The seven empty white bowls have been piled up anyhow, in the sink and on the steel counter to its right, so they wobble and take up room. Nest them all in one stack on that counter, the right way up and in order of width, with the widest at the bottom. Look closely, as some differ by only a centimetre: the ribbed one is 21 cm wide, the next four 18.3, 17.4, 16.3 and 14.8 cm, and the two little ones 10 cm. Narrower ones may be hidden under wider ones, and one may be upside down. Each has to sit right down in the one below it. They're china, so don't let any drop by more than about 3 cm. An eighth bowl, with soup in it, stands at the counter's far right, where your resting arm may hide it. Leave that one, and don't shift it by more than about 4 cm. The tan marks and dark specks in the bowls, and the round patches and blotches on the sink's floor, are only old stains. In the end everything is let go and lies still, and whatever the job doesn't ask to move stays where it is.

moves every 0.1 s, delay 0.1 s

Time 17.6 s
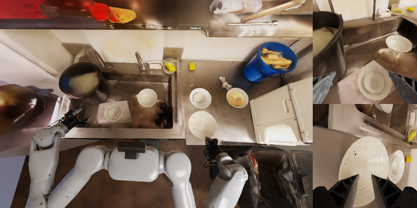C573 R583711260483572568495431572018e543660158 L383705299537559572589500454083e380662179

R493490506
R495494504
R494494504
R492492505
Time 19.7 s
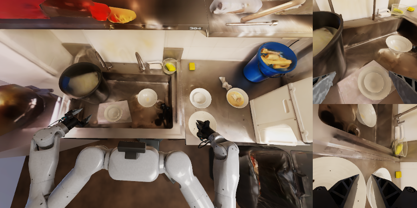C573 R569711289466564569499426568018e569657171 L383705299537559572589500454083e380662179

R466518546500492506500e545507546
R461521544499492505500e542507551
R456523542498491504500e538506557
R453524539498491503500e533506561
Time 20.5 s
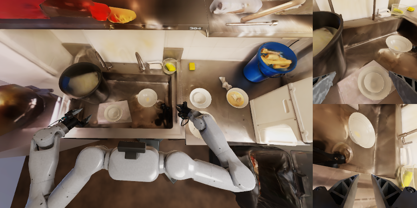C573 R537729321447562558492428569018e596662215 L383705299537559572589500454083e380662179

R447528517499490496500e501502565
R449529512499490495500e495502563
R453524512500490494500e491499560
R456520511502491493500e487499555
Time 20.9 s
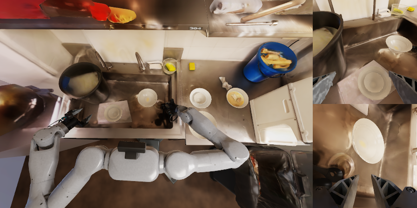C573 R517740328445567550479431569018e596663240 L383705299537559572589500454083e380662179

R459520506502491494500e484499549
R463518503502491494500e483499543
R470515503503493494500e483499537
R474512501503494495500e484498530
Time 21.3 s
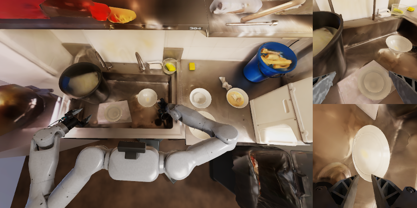C573 R502748330446570547466431564018e590662259 L383705299537559572589500454083e380662179

R480510500502495496500e486498524
R485507500502496497500e489499517
R492504501501497498500e493500510
R497502501e497500504
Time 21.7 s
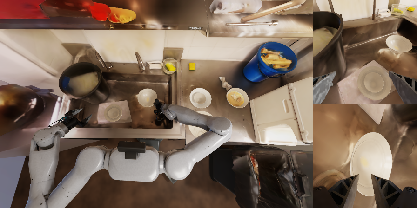C573 R494751330446571545459431559018e585662268 L383705299537559572589500454083e380662179

hold
hold
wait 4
R499506500
R499512500
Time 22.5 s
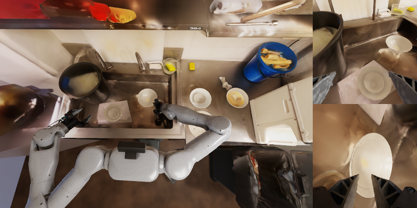C573 R494752331446571545458431559018e584662269 L383705299537559572589500454083e380662179

R499514499
R498514499
R498515499
R498516499
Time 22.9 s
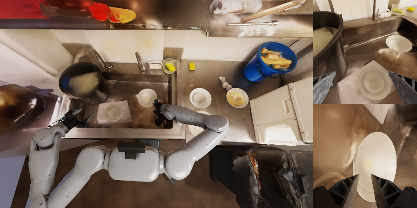C573 R493757331446571545458431558018e582664271 L383705299537559572589500454083e380662179

R498515499
R497514501
R496514503
R496512503
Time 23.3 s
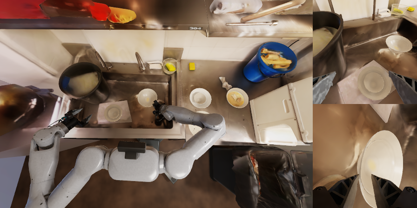C573 R492762332446571545457431559018e580667273 L383705299537559572589500454083e380662179

R495510504
R495508506
R496505504
R498501501
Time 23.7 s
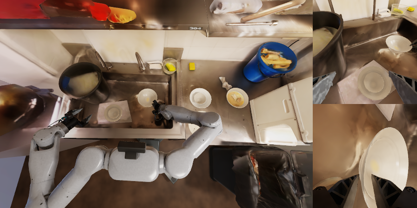C573 R491766333446572545457431559018e578669276 L383705299537559572589500454083e380662179

R499500500500500501482
R500499501500501501482
R500500501500501500495
hold
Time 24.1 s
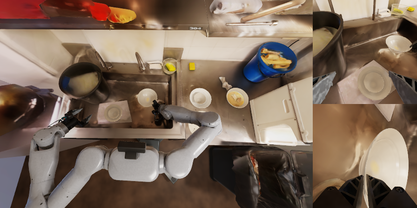C573 R491767333446571545458431559002e577670276 L383705299537559572589500454083e380662179

hold
hold
R500494500
R500488500
R500483501
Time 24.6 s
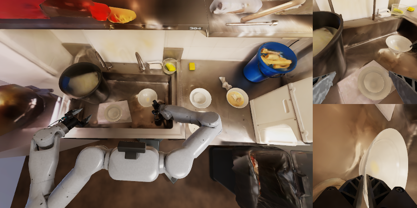C573 R491766333447572545458432559003e578669276 L383705299537559572589500454083e380662179

R499482503
R499482503
R499482502
R499482502
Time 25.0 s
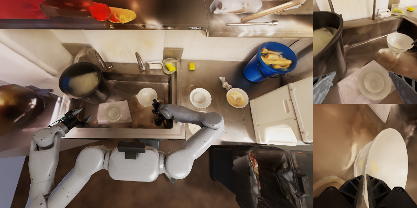C573 R491760333447572544458432560003e579666274 L383705299537559572589500454083e380662179

R499482503
R500482503
R500482502
R499482502
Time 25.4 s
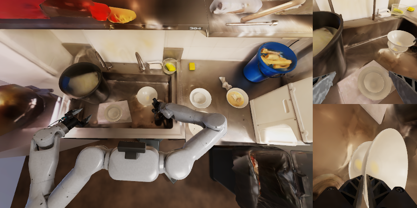C573 R491754333447572544458432560003e581663273 L383705299537559572589500454083e380662179

R499484502
R499484503
R499483502
R499482502
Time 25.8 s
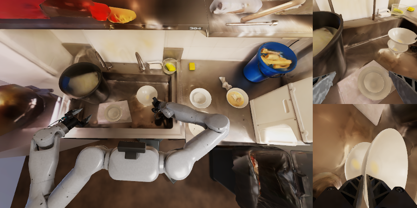C573 R491749333447572544458432560003e582661271 L383705299537559572589500454083e380662179

R499482502
R499482503
R499482503
R499482502
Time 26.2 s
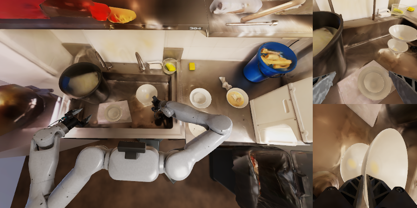C573 R491743333447572544458432560003e584659270 L383705299537559572589500454083e380662179

R499485502
R499485502
R500484501
R499482502
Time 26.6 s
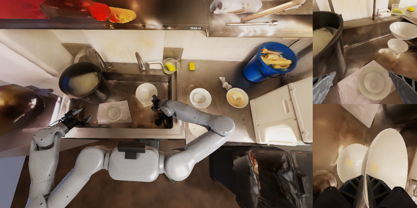C573 R491738333447572544458432560003e585657268 L383705299537559572589500454083e380662179

R499484502
R499490502
R500495502
R500498501
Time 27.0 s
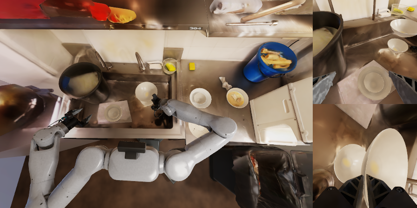C573 R491733334447572545458432559003e585655267 L383705299537559572589500454083e380662179

R499498501
R499498501
R499498501
R499498501
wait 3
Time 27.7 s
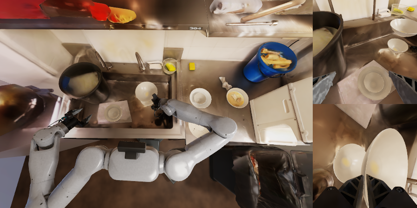C573 R491733334447572545458431559003e585655266 L383705299537559572589500454083e380662179

hold
R502499500e501500498
R507497500500501501499e505501493
R515494501499503502499e509502485
R523490502498504502499e513503478
R531487502498505503499e515504471
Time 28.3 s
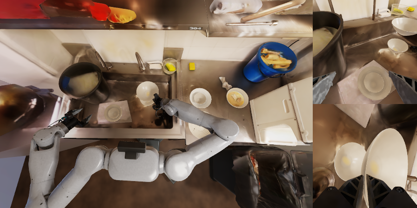C573 R494731334446571545460431561003e588656262 L383705299537559572589500454083e380662179

R538484501498507504499e517505463
R545483499498508504499e517507456
R549481497499508504499e515509450
R555480493499509504499e512510444
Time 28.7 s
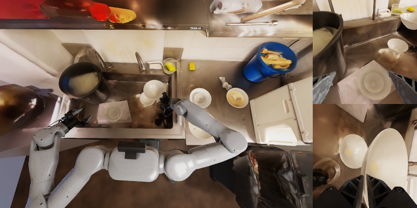C573 R509725333446570547468431565003e594658247 L383705299537559572589500454083e380662179

R559481487500509504499e508511439
R562481482500510504499e503511435
R565485475499510503499e497512433
R564483471501510502499e490515432
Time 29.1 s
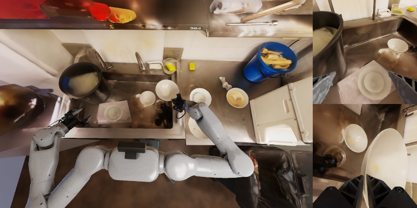C573 R532717327448568552479431569003e597662224 L383705299537559572589500454083e380662179

R563483467502511501499e483516432
R561487460501511500499e476515434
R558490455501511499499e470514437
R554493451501511498499e465514441
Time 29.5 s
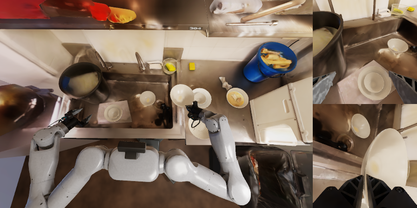C573 R556711313454567559487430570003e590668198 L383705299537559572589500454083e380662179

R548496448500511497499e460514447
R542498447500511497499e457513453
R536500447499510497499e456511459
R531503448498510497499e456510466
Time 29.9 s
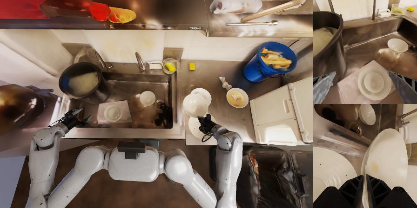C573 R575709292466569564493430571003e575673177 L383705299537559572589500454083e380662179

R525503451498510496499e458509471
R520504455498509497499e460507477
R515504461498507497499e466506483
R511504468498506498499e472504487
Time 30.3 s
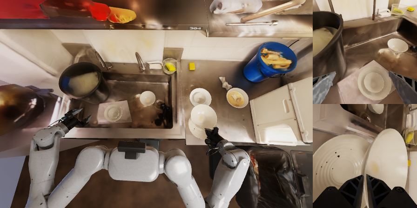C573 R585711273477573565497433574003e560676166 L383705299537559572589500454083e380662179

R507503476499504499499e479503491
R503502486499503499499e487502495
R502501494e495501498
hold
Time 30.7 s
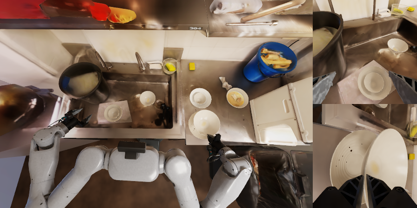C573 R587712265482574565499434575003e552678163 L383705299537559572589500454083e380662179

hold
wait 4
R500506500
R499512500
R499515501
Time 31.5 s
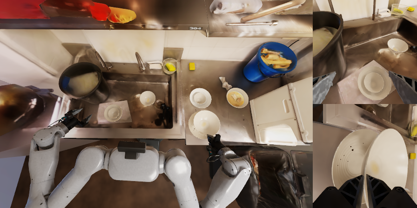C573 R588713264483575564499435576003e552678163 L383705299537559572589500454083e380662179

R499511501
R499511501
R500513500
R499514500
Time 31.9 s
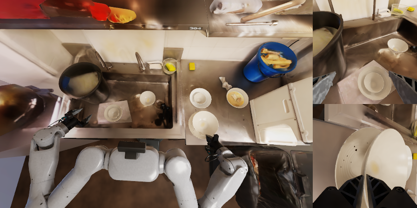C573 R587718264483575564499435576003e550682164 L383705299537559572589500454083e380662179

R499514501
R499512501
R500512501
R500514501
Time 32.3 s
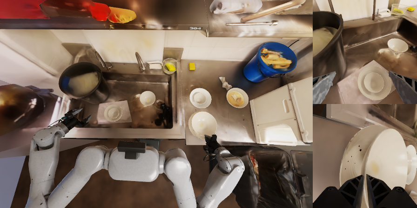C573 R587724264483575564499435576003e549685164 L383705299537559572589500454083e380662179

R499511501
R499510501
R500511500
R499507500
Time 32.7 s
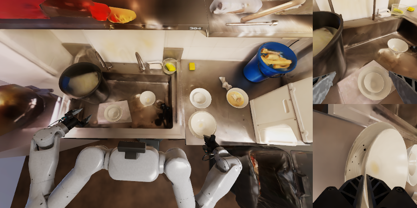C573 R587729264483575564499435576003e548688165 L383705299537559572589500454083e380662179

R499502501
R500500502500500501514
R500499503500500500513
R500499502500499500508
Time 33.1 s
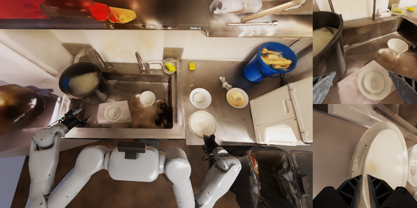C573 R587730265482574565500434575010e548689165 L383705299537559572589500454083e380662179

Re503495499
R500496496
R500493491
R501494492
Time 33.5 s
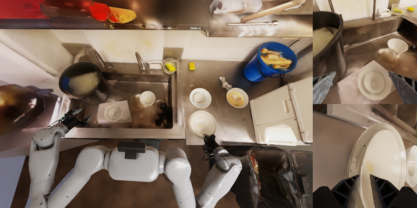C573 R587728265481574565499434575014e548687165 L383705299537559572589500454083e380662179

R500492493
R499489494
R500488493
R500489493
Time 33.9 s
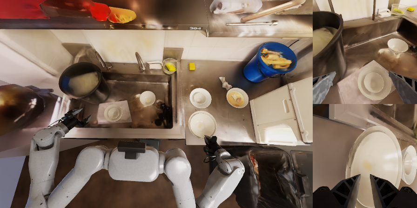C573 R587723262481573565500434575014e548683163 L383705299537559572589500454083e380662179

R500489496
R500488498
R500492499
R500498499
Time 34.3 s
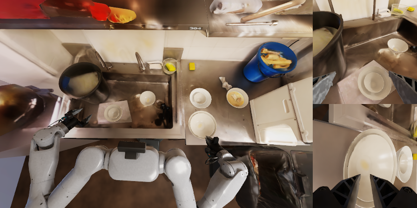C573 R587718261482574565500434575014e548680162 L383705299537559572589500454083e380662179

hold
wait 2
R501501501e502500501
R506502507500499499500e510499503
R511503515500497497500e520499507
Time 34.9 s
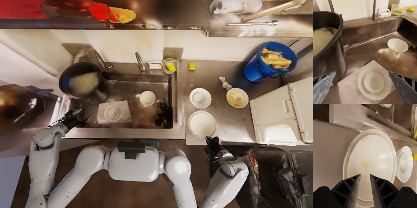C573 R588718262482574565499434575014e549679162 L383705299537559572589500454083e380662179

R515503523500495496500e531498512
R518503532501493495500e539497518
R520504539501491494500e545496524
R519505546501489493500e548494530
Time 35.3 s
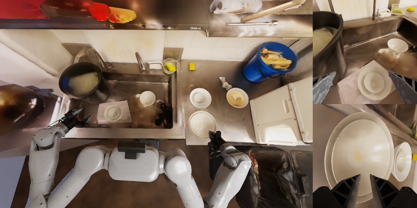C573 R595720272482575564489434574014e561678168 L383705299537559572589500454083e380662179

R517504552501488492500e549492536
R514504556500487491500e547490542
R510503559500487490500e544489547
R506502560500487490500e539487549
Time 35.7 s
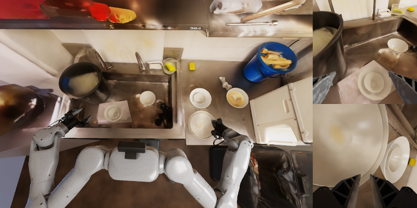C573 R602722293482577562469436570014e580674183 L383705299537559572589500454083e380662179

R502501559501486490500e534486551
R499501556501486490500e528486550
R495501552500488490500e522486548
R493499546500489491500e516487544
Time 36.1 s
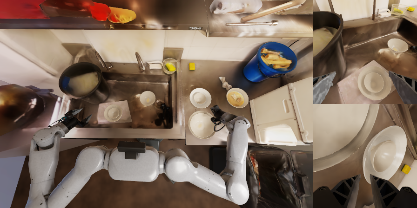C573 R603722315483578560447441562014e592669202 L383705299537559572589500454083e380662179

R493499538500490493500e511489537
R495499528500493494500e507492527
R496499516500496496500e503495516
R498500507e501498506
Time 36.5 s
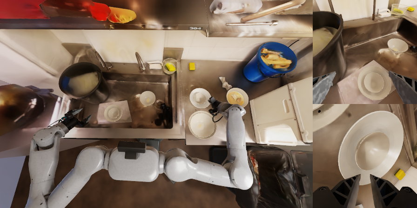C573 R600722329484580558435447555014e596665215 L383705299537559572589500454083e380662179

hold
hold
hold
hold
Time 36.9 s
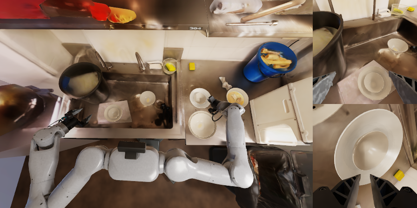C573 R600722330484580558434448554014e596665217 L383705299537559572589500454083e380662179

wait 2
R500506499
R499512499
R499514498
R498514498
R498515499
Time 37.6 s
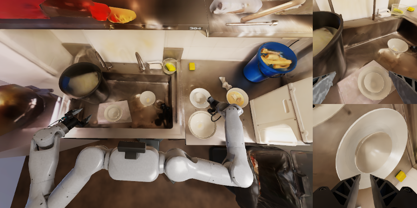C573 R600726330484580558434447554014e596665217 L383705299537559572589500454083e380662179

R498516498
R498515498
R497515500
R496515501
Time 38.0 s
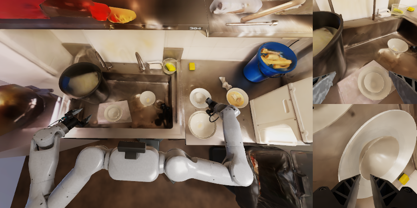C573 R599731330484580558434447554014e597665218 L383705299537559572589500454083e380662179

R496512501
R496511501
R496511503
R497508501
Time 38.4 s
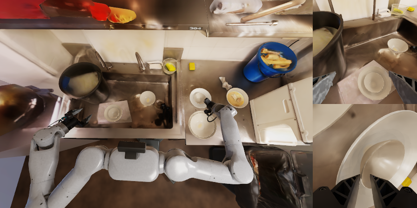C573 R598735331484580558434447554014e597664219 L383705299537559572589500454083e380662179

R499504499
R500502498499500500486
R500502498499500500486
R499502499
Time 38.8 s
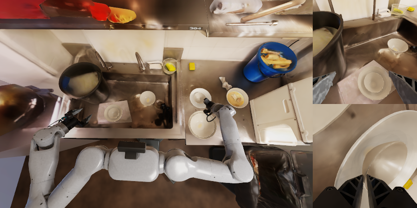C573 R597737332484580558434447554003e597664220 L383705299537559572589500454083e380662179

hold
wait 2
R500495499
R500489499
R500484501
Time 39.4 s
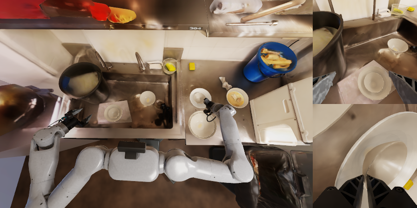C573 R597736331484581557434448555002e597664220 L383705299537559572589500454083e380662179

R500482503
R500481503
R500481503
R499480504
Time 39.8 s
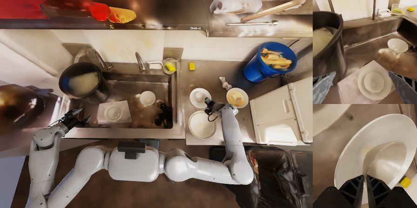C573 R598731330484581556434449555002e597664219 L383705299537559572589500454083e380662179

R499480503
R500481503
R500481503
R500480503
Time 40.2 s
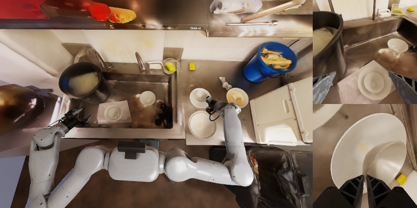C573 R598725330484581556434449555002e597664218 L383705299537559572589500454083e380662179

R499483503
R499484503
R499483503
R500481503
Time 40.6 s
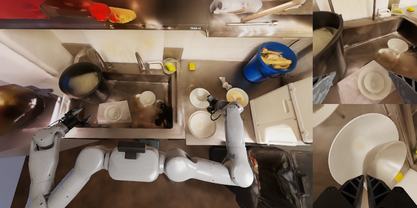C573 R597720331484581556434449555002e597664218 L383705299537559572589500454083e380662179

R500480503
R500480503
R499480503
R499481503
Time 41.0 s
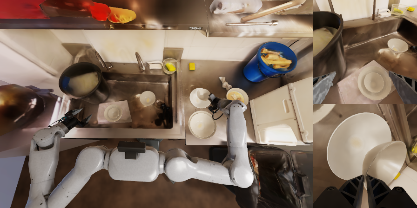C573 R598714331484581556434449555002e597664218 L383705299537559572589500454083e380662179

R499485503
R499485503
R499482502
R500480503
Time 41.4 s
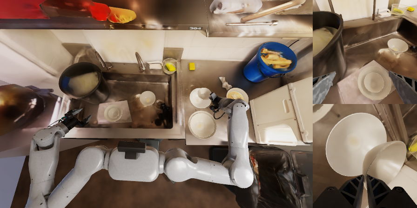C573 R597709331484581556434449555002e597664218 L383705299537559572589500454083e380662179

R500483503
R500489503
R500494502
R500496502
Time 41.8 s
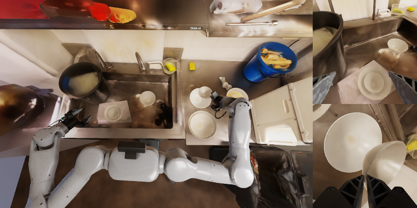C573 R597705331484581556434449555002e597664218 L383705299537559572589500454083e380662179

R500496502
R500496502
R500496502
R500497501
R500498501
hold
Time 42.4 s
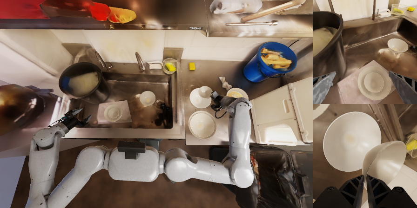C573 R597704331484581557434448554002e597664219 L383705299537559572589500454083e380662179

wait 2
R496501504e500499502
R484504514500498501499e502495511
R465511526499496501499e502490524
R447521536497495500499e502487537
